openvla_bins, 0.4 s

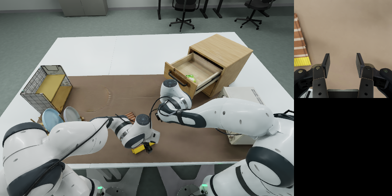R 120 141 966, 2 63 77, 93 -30 22, 48. L -12 320 956, 2 63 77, 49 67 -56, 68. Camera 956, -2 -64 -77

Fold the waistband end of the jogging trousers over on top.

128 128 128 128 128 128 141 128 128 128 128 128 128 200
